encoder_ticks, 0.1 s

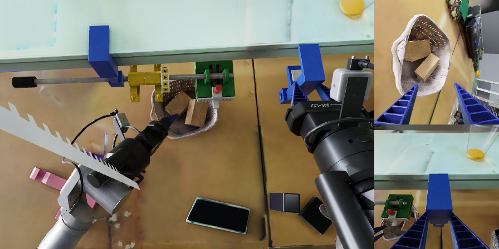R joints -84 -94 47 -141 -61 75 -12, 447 -221 439, 86 4 -50, 4 -100 0, 36. L joints -16 27 -21 -118 29 56 6, 450 49 147, 67 -46 -58, 38 -45 81, 66. Camera 253 2 924, 24 0 -97, 0 -100 0
1087,975,2583,440,1354,2897,1908,36,1861,2358,1806,709,2374,2690,2119,66

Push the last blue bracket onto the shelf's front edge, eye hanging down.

1087,975,2583,440,1354,2897,1908,0,1892,2377,1811,653,2376,2714,2111,66
